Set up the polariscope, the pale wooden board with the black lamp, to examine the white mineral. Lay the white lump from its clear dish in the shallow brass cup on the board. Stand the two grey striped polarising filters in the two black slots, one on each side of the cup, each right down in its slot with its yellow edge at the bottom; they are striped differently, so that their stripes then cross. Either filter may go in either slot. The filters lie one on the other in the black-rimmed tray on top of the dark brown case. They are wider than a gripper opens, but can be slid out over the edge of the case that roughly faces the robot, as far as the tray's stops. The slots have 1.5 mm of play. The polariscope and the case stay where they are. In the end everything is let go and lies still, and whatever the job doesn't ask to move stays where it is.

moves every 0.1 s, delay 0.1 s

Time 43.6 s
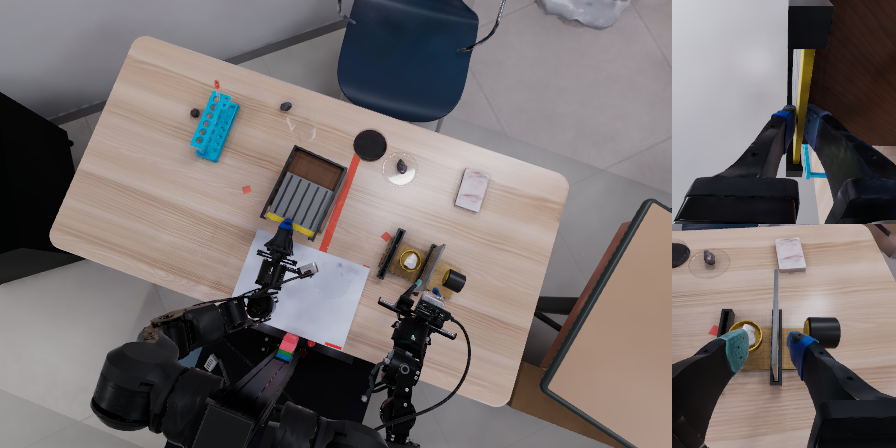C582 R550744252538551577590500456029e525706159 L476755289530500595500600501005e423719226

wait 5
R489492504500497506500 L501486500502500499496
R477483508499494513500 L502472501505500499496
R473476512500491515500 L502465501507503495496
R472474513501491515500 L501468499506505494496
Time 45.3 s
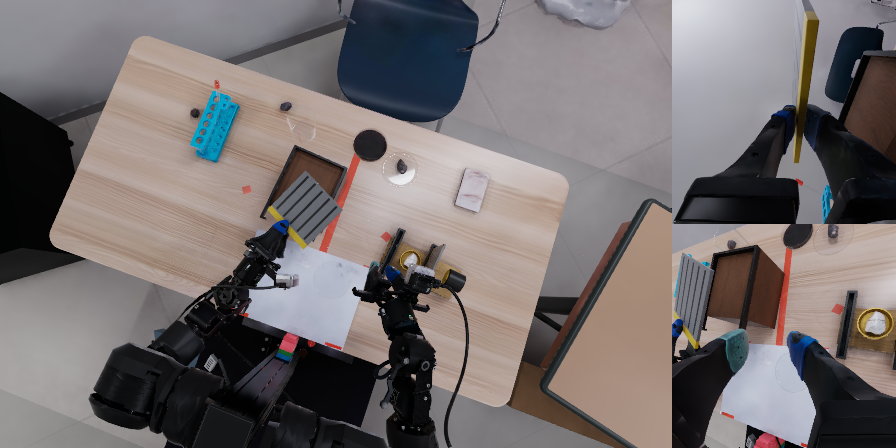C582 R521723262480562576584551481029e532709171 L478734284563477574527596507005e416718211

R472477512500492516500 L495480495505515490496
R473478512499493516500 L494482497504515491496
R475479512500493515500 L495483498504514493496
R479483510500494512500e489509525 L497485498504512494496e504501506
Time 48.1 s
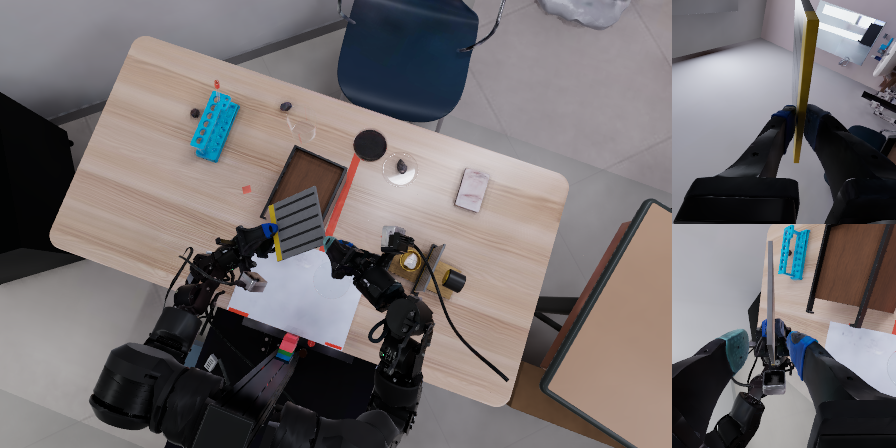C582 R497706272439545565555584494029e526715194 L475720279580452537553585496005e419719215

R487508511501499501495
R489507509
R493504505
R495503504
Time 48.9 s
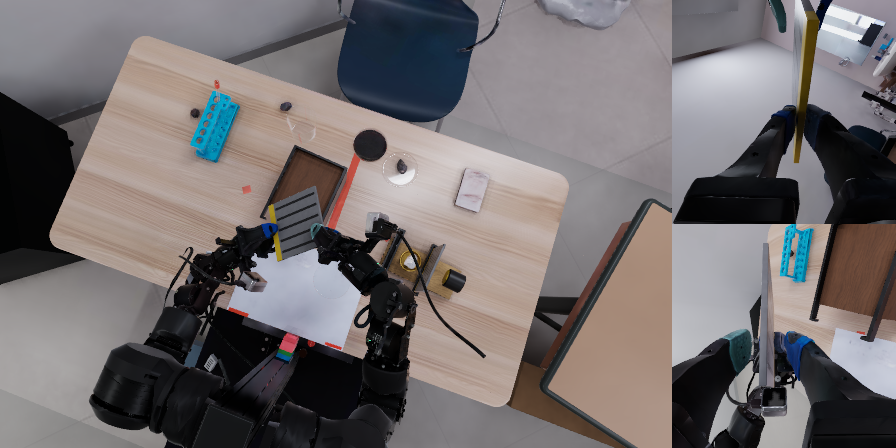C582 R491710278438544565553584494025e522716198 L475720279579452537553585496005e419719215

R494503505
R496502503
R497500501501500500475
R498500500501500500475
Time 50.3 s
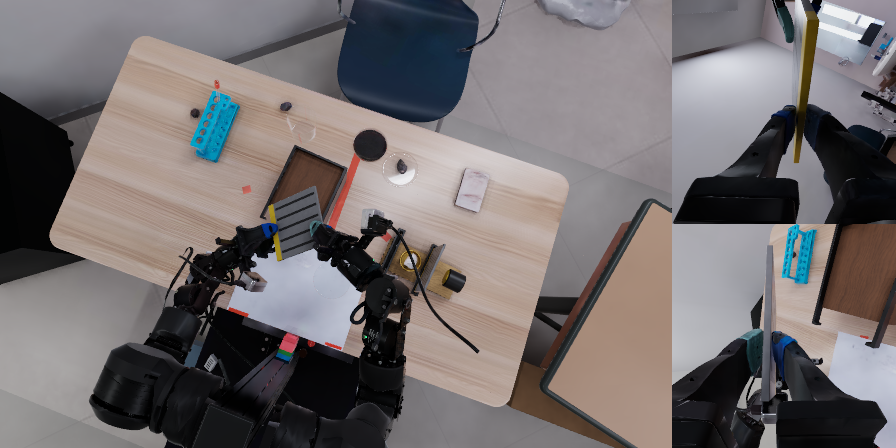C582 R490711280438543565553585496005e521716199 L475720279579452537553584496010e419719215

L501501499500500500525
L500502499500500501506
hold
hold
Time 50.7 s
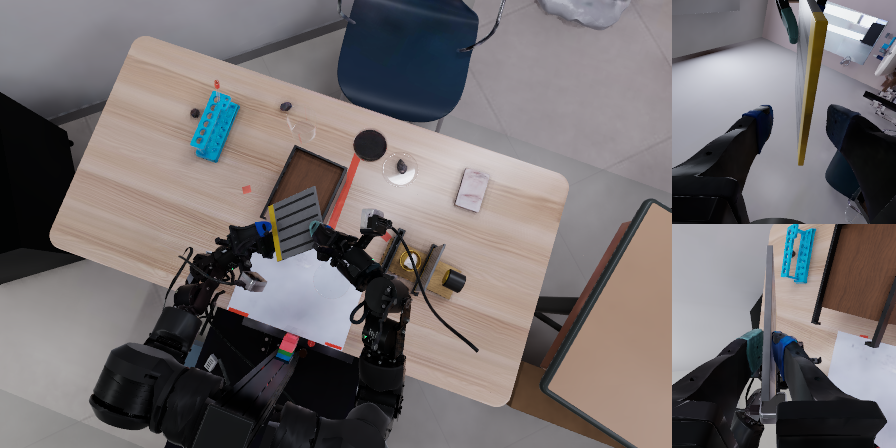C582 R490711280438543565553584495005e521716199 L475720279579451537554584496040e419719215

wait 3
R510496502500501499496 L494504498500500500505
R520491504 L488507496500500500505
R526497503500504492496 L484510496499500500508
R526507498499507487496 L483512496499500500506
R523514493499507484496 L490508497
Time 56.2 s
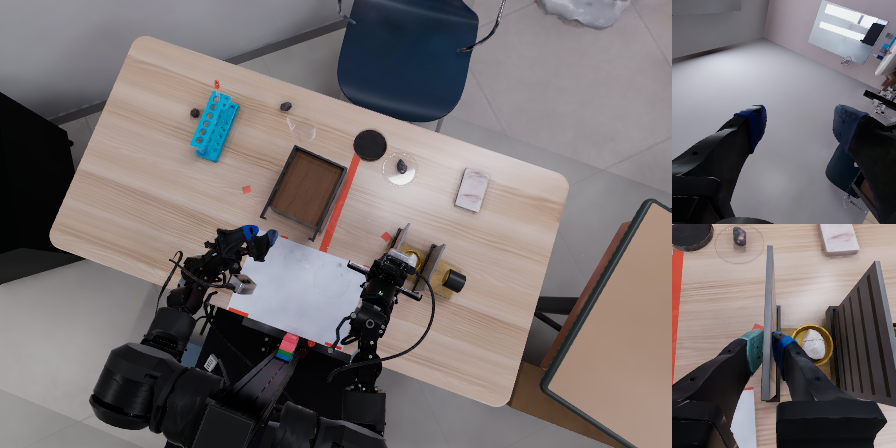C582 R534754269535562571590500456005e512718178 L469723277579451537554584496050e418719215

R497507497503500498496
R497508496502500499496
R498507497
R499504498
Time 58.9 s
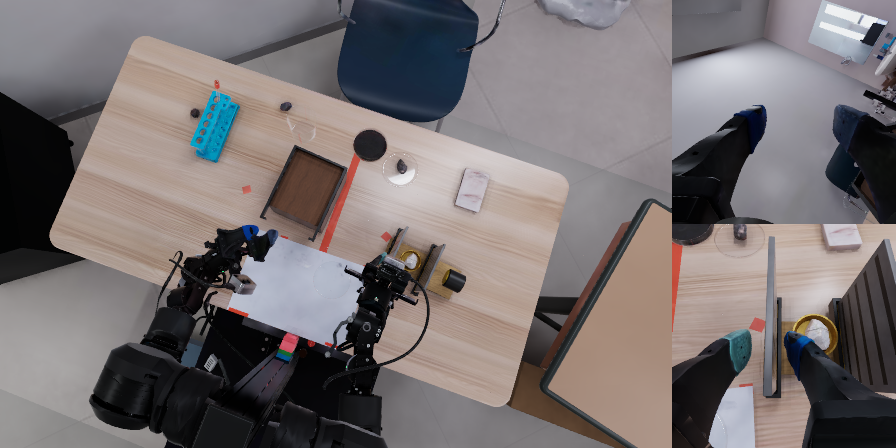C582 R533757268536559572590500456025e511718176 L469723277579451537554584496050e418719215

R501498501
R501499501
hold
R497488492
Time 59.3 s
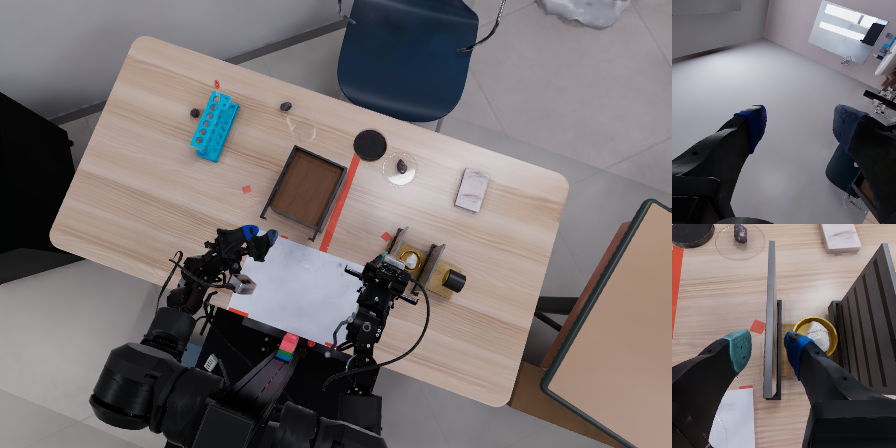C582 R533756268536558573590500456025e511718175 L469723277579451537554584496050e418719215

R494477484
R492471480
R493472480
R492472480500500500505
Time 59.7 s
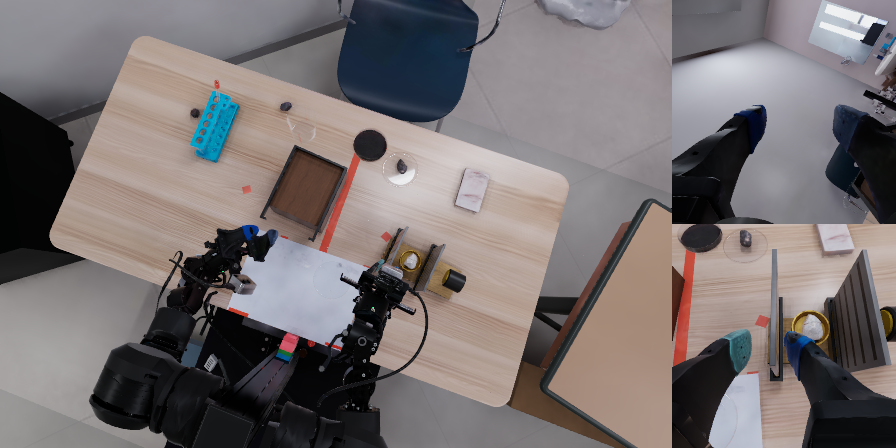C582 R531748262535558573590501456025e510716170 L469723277579451537554584496050e418719215

R492471480500500500505
R495482488e492495488
R498494496e492498496
R500501498
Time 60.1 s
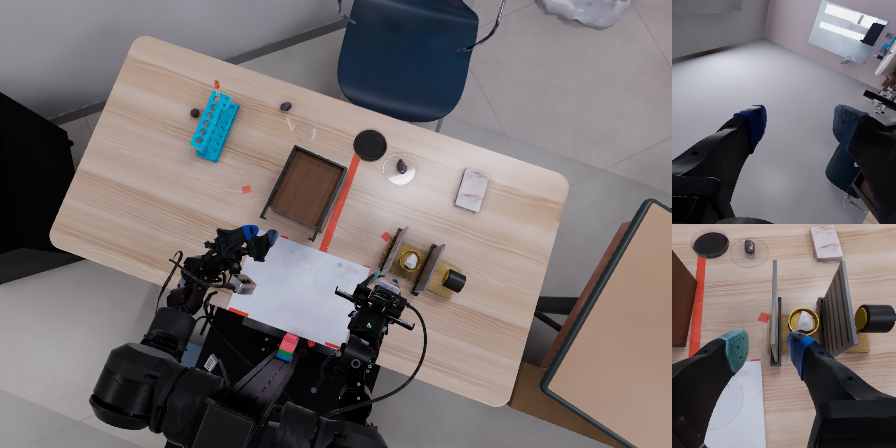C582 R528739256536558574590501456030e509713164 L469723277579451537554584496050e418719215

R501501498
hold
hold
hold
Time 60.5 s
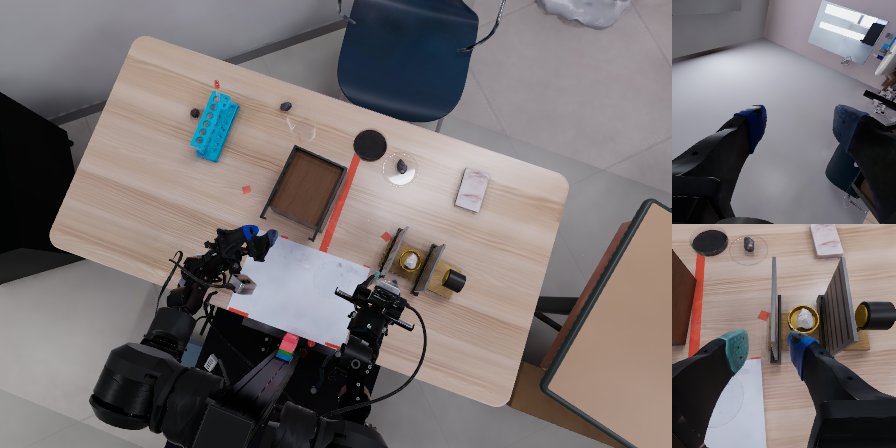C582 R528740256536558573590501456030e509713163 L469723277579451537554584496050e418719215

hold
hold
hold
hold
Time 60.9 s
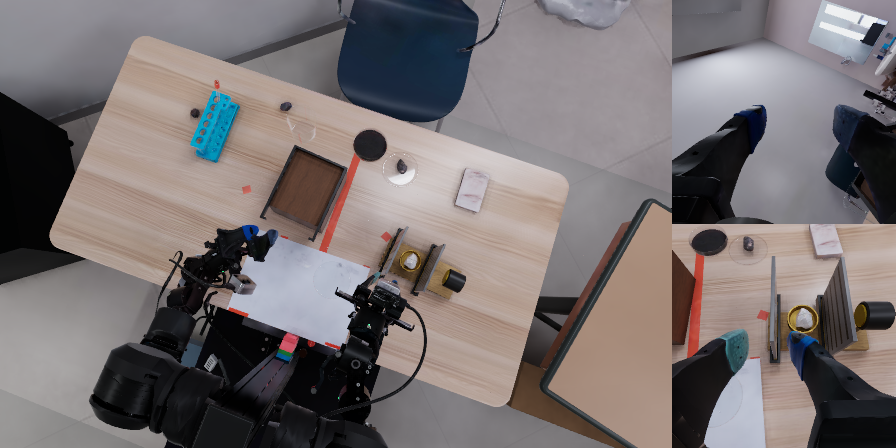C582 R528740256536558573590501456030e508713163 L469723277579451537554584496050e418719215

hold
hold
hold
hold
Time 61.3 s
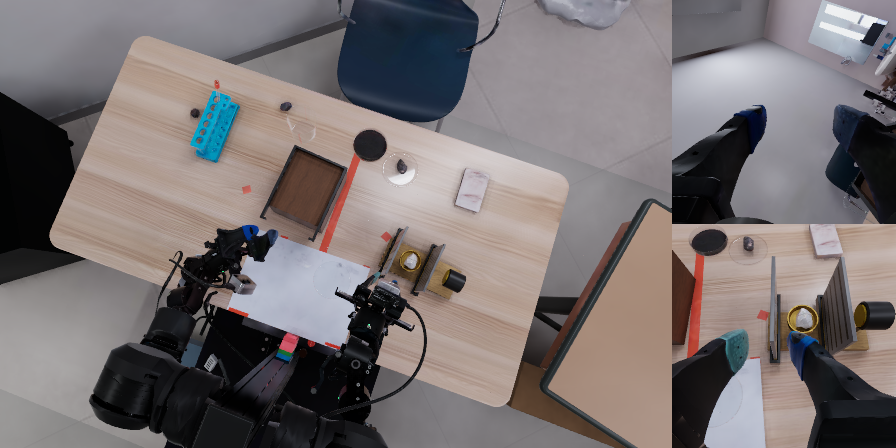C582 R528740256536558573590501456030e508713163 L469723277579451537554584496050e418719215

hold
hold
hold
hold
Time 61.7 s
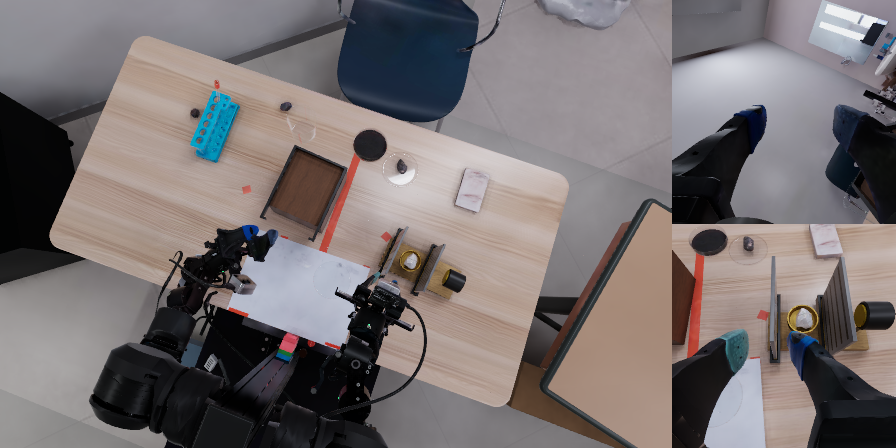C582 R528740256536558573590501456030e508713163 L469723277579451537554584496050e418719215

done
